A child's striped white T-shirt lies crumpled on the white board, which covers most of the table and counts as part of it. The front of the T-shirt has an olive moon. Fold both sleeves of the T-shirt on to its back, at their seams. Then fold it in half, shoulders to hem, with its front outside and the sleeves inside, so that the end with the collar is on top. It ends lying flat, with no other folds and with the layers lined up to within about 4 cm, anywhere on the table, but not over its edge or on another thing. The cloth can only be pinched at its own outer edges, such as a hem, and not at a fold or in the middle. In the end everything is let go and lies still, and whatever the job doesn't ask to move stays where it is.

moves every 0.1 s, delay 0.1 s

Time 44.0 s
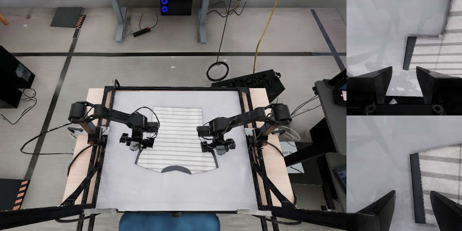C565 R562749305513587452401510491039 L452751309490586450599503486039

R501502498500497499500 L499503497501504501500
R501503497500496499500 L499502497501504501500
R501503497500496499500 L499502497501504501500
R501503497501497498500 L499503497500504501500
R501502498501498499500 L500502498
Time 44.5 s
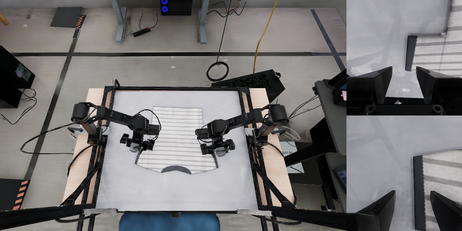C565 R563750303518587454402513485039 L451753307485586452598506479039

hold
hold
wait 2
R500502500500500499500 L500502500501500501500
R500504499 L500503500
R500504500 L500504500
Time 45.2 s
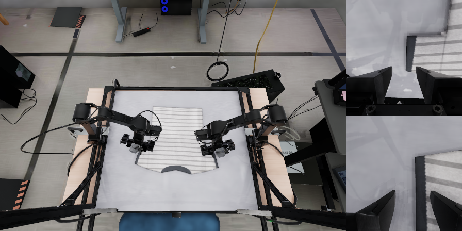C565 R563751303520587454402514484039 L451753307484586452597506478039

R500504500500500499500 L500504500500500501500
R500504500 L499504500
R500504500 L500504500500500501500
R500504500500500499500 L501504500
R500504500 L500505500501500501500
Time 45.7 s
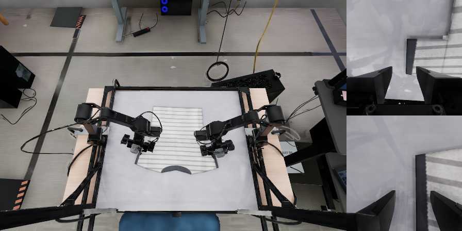C565 R563753303521586454402515484039 L451755307482586452597508478039

R500504500500500498500 L500505500
R499504500 L500504500500500502500
R500504500 L500504500
R500504500 L500504501
R500505500 L500504500
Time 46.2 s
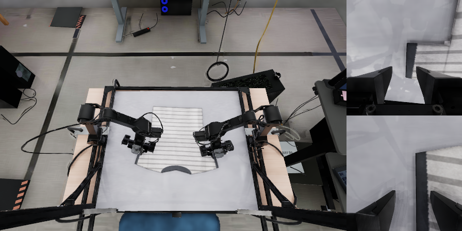C565 R563755303523586454403517484039 L450757307480586453597511478039

R500505500 L500504500
R500504500 L500504500
R500500500 L500500500
R500500500 L500500500
R500500500
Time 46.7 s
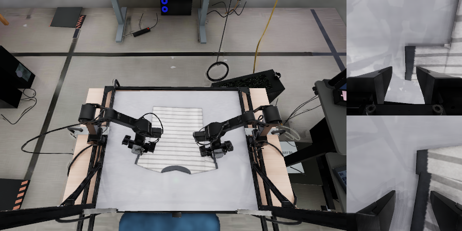C565 R563756302522586453403517484039 L451758307481586452597510478039

R500499500
hold
hold
L500502500
L500503500
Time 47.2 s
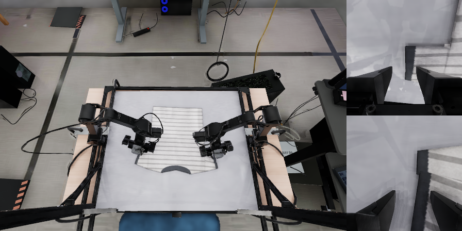C565 R563756302523586454403517484039 L451758307481586452597510478039

L499505500
L500500500
L500500500500500500500
L500500501
hold
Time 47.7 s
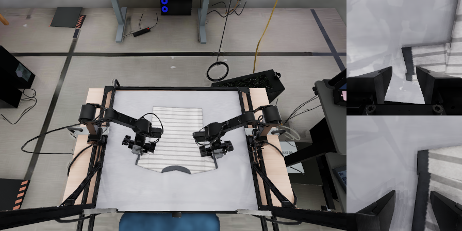C565 R563756302523586454403517484039 L451758307481585452597509479039

hold
R500501500500500500477 L500500500500500500477
R500501500500500500477 L500500500500500500477
R500501500500500500470 L501500500500500500469
R501501500500500500482 L499499500500500500481
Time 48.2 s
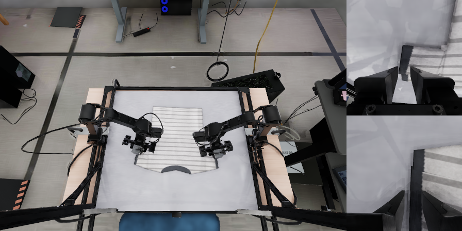C565 R562756302522586454403516484012 L451759307481586452597510479013

R501501500500500500489 L500500500500500500488
R500500500500500500489 L500500500500500500489
R500500500500500500489 L501499500500500500489
hold
hold
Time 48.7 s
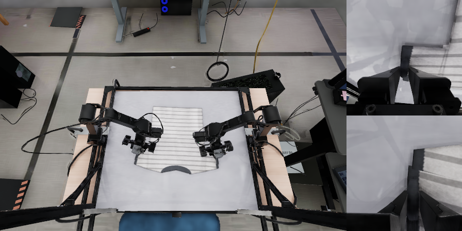C565 R563756302522586454403517484012 L451759307481586452597509478013

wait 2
L501494500499500501490
L501489500498499503490
L502485500497499504490
L502485500496499504490
L502486500496499503490
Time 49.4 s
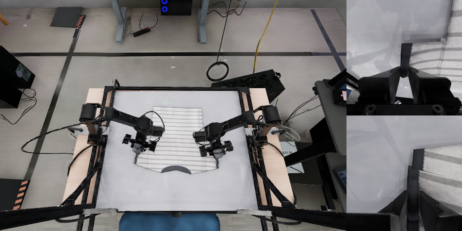C565 R563756302522586454403517484012 L452754307478584450597513479012

L504487500497498503490
L506487499497498503490
L508487499497497504490
L508486499497497504490
L506488500498498503490
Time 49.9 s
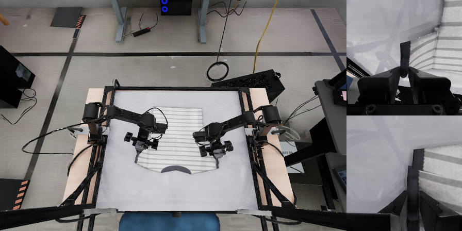C565 R563756302522586454403517484012 L455747307475579444597518482012

L508490500498497503490
L511491500498496503490
L512490499498496503490
L512490499498497503490
L510492499498497503490
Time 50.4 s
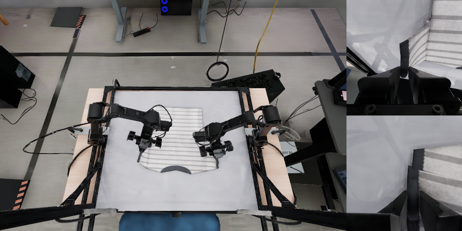C565 R563756302522586454403517484012 L459743307474576440597522486012

L511494500499496504490
L513495499499496504490
L514495499499496503490
L515495499499496503490
L513496500499496503490
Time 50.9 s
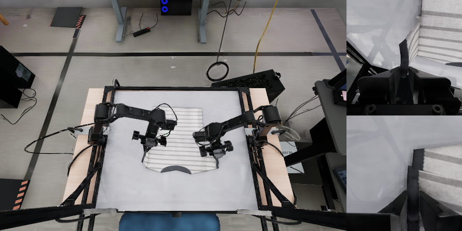C565 R563756302522586454403517484012 L465740306474573437596527492012

L512500500500496504490
L513503499500496504490
L514504499500496504490
L514505499499496504490
L513504499499496504490
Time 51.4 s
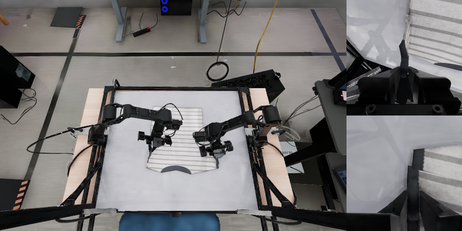C565 R563756302522586454403517484012 L473741306473571435594534498012

L511506499500496504490
L511508500500495504490
L511510500500495504490
L511510499500496504490
L510509499500496504490
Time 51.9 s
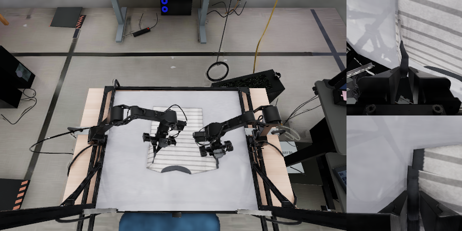C565 R563756302522586454403517484012 L478746306473569433591541506012

L506505499500498502519
L502502500500499501519
L500500500499500500516
hold
hold
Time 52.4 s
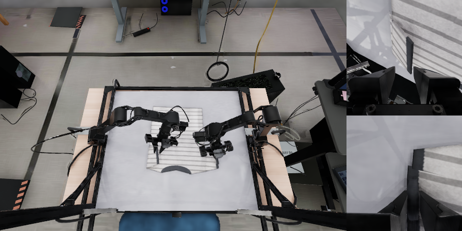C565 R563756302522586454403517484012 L479747306473568432590543507030

hold
hold
L502494502502496500500
L503489504504492500500
L504486505505490500500
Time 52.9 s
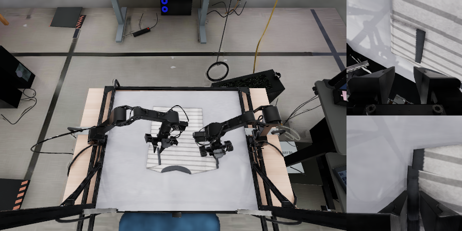C565 R563756302522586454403517484012 L480745307476570433590543513030

L504488505504492500500
L501494498505489500500
L500500491508485500500
R499494500498500498490 L500502490507486500500
R498488500497501496490 L500502494505491500500
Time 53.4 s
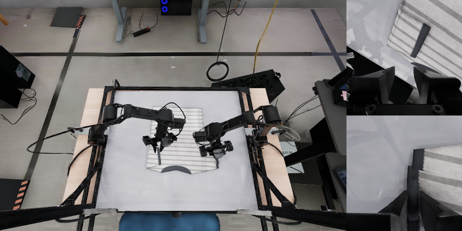C565 R562756303522586454403517484012 L481743306488576437585541533030

R498485500496501495490 L499501496503493499500
R498485500496501496490 L499502495503492500500
R499486500496501496490 L499502495503493500500
R496487500497501496490 L499502495504494500500
R494487500497502496490 L500502494504493500500
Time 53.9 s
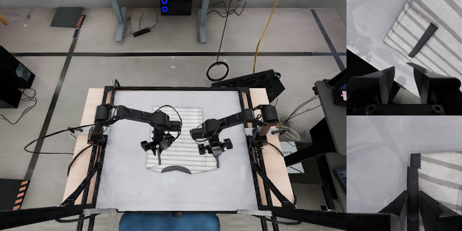C565 R561749303528581449404523485012 L480744303496581441580538547030

R493487500497503496490 L499502493504493500500
R493487500496503496490 L498503493503492500500
R494489500497502496490 L499503494503493500500
R491490500498502496490 L499502494503493500500
R490490500498503496490 L499503493504493500500
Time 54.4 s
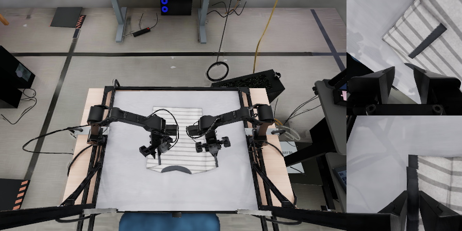C565 R557743303531576443405529488012 L480745300503584446573535559030

R489490501498504496490 L499503492504493500500
R489491501498503496490 L499503492504493500500
R490492500498503497490 L499503494503494500500
R489494500498503497490 L499502494503493499500
R487495500498504496490 L498502494503493500500
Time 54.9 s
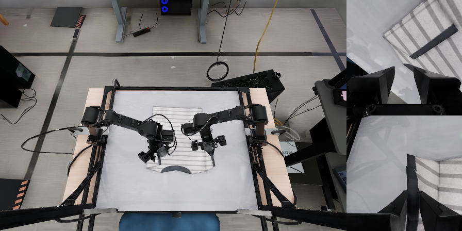C565 R551739303532572439407535492012 L479746297510588453565530570030

R486496501499504496490 L499503493504493500500
R486496501499504496490 L499503493504492500500
R487496501499504496490 L499503494503493500500
R487500500499504496490 L498503494503493500505
R487504500499504496490 L499502494504493500505
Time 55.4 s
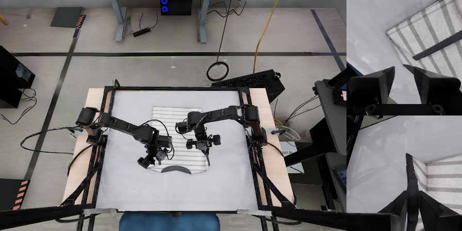C565 R544737303533569435409541498012 L479748293515591460556525579032

R486505500499504495490 L499502494504493500500
R486504501499504495490 L499502495504493500500
R487504501499504495490 L499503496503493499500
R489506501499504495490 L500502496503493499500
R490509500499505496490 L499502496503493500500
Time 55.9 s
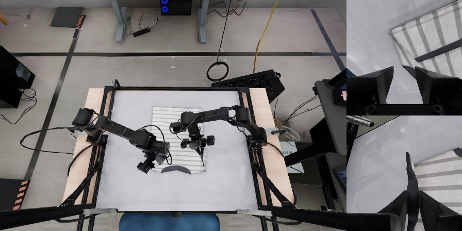C565 R538740304534565432413549503012 L478749291520593469546519587034

R490510500499505496490 L499502496504493500500
R489510501499505495490 L499503496504492500500
R490509501499504496490 L500502496503493500500
R495505500499502498520 L499506495504492500500
R498502500500501499520 L499510494505491500500
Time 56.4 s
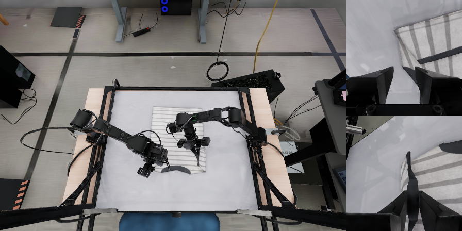C565 R534745304533562429417555509014 L478750289523595477536514592034

R500500499500500500515 L499512493505490500500
L499509495504492500500
R498495502502504500500 L500505497502496500500
R496489505504508500500 L500501500
R496486505505510499500
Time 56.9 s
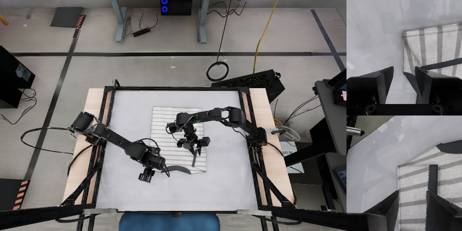C565 R533744304531563429417554512030 L477754287525596486525508596034

R497489504505508500500
R498496497506511500500
R500500491508515500500
R500503487510517500500
R501504487510517500500
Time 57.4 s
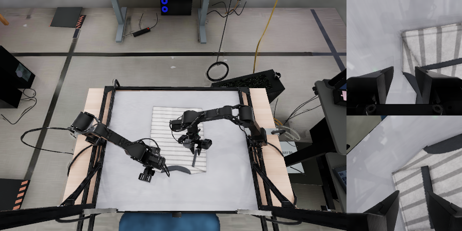C565 R532741303514573433423551539030 L477754287525596486525508596034

R501505487509516500500
R501505487508514500500
R501504489506511500500
R501504488505510500500
R501504488506511500500
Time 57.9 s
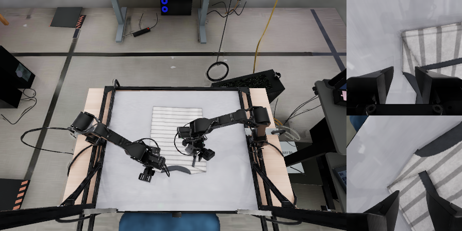C565 R533743298501581441434545560030 L477754287525596486525508596034

R501505487507512500500
R502506487507512500500
R501505488506512500500
R502505489506511500500
R501504489506511500505
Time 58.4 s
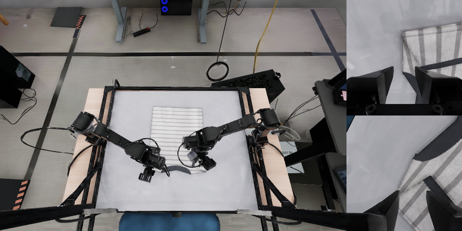C565 R534745291489588454449535578030 L477754287525596486525508596034

R501505491506511500505
R501503492506510500500
R501503494504507500500
R501502495504507500500
R501503495505508500500
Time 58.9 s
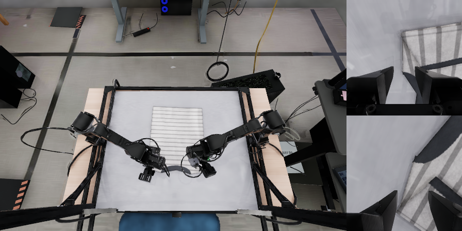C565 R534747288483592463461528588034 L477754287525596486525508596034

R501503494505509501500
R501503495504508500500
R501503496503506500500
R500504497503504500500
R501504498502503500500
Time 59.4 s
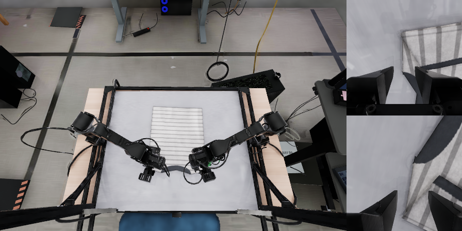C565 R535748286478594473472520594034 L477754287525596486525508596034

R501504498501503500500
R501504498501503500500
R500504498502503500500
R501504498502503500500
R500504498502503500500
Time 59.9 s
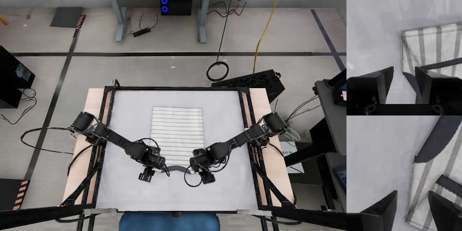C565 R535750285477594476476518595034 L477754287525596486525508596034

R500504497502502500500
R501503497502503500500
R500503497501503500500
R500503498501503500500
R501503499
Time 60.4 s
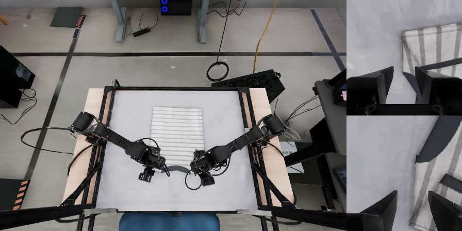C565 R535752284476595480481516597034 L477754287525596486525508596034

hold
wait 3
R500502500 L500502500
R500503500 L501503500
R500504500 L500505500
R500504500 L499505500
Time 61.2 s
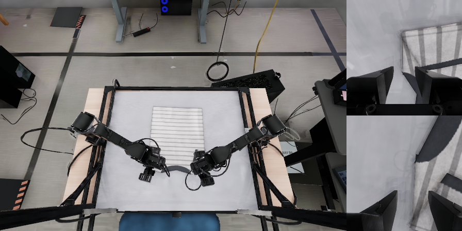C565 R536753283476595481482515597034 L477755287525596486525508596034

R500504500 L499505500
R500505500 L500504500
R500504500 L499505499
R500504500 L499504499
R500505500 L499505500
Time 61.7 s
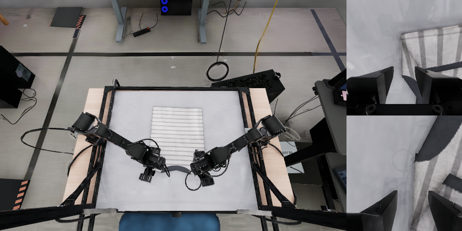C565 R536755283476595481482515597034 L477757287525596486525508596034

R500504500 L500504500
R500504500 L500504500
R500505500 L499505500
R501505501 L499505501
R500500500 L500500500
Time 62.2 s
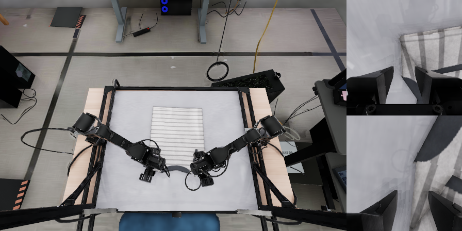C565 R535756283475595481482515597034 L478758287526595485525508596034

L500500500500500500500
R500500501
hold
hold
R501502500
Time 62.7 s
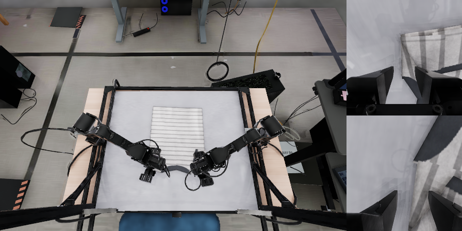C565 R535756283475595481482515597034 L478758287527595485525508596034

R501504500
R500505500
R500500500 L500500500
R500500500
R501501500
hold
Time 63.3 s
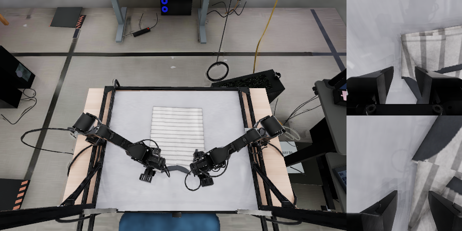C565 R535756283475595481482515597034 L478758287526595485525508596034

R500501500500500500482 L500500500500500500482
R500501500500500500482 L500500500500500500482
R501501500500500500472 L500501500500500500472
R501500500500500500482 L501500500500500499481
R501500501500500500489 L500500500500500500489
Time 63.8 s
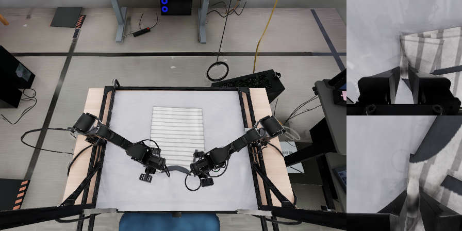C565 R535756283475595481481515597012 L478758287526595485525508596012

R500500500500500500489 L501500500500500500489
R500500501500500500489 L501500499500500500489
hold
hold
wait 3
R500482507495501504490 L500482508494499495490
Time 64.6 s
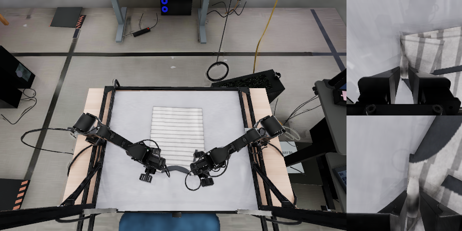C565 R535756283476595480481515597012 L478758287526595486525508596012

R500464516490502507490 L500464516489498491490
R500455524489503508490 L500455525487495491490
R500455528489504507490 L500455529487494492490
R500457535490506505490 L500456535488492494490
R501457538490507504490 L500457539489492495490
